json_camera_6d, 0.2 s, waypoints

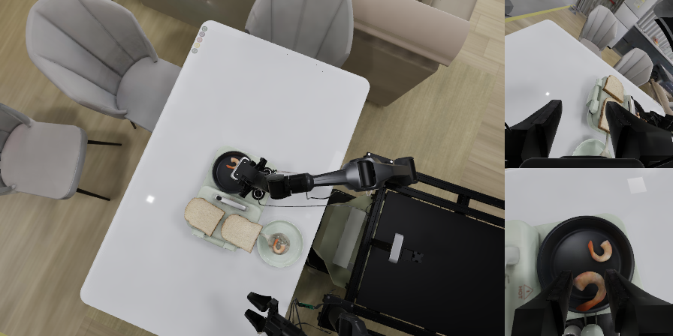R -37 22 1028, -52 -16 84, 52 -84 17, 38. L -5 424 859, -79 -33 51, 12 -91 -40, 56. Camera 1137, 0 -12 -99
{"right": {"position": [-0.037, 0.022, 1.028], "rotation": [-0.674, -0.525, -0.520, 0.521, -0.836, 0.169], "gripper": 0.038}, "left": {"position": [-0.005, 0.424, 0.859], "rotation": [-0.600, 0.257, -0.758, 0.118, -0.908, -0.401], "gripper": 0.056}}

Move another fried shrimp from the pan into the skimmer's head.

{"right": {"position": [-0.039, 0.025, 1.018], "rotation": [-0.663, -0.517, -0.542, 0.511, -0.841, 0.176], "gripper": 0.036}, "left": {"position": [-0.005, 0.423, 0.860], "rotation": [-0.601, 0.257, -0.757, 0.118, -0.908, -0.402], "gripper": 0.056}}
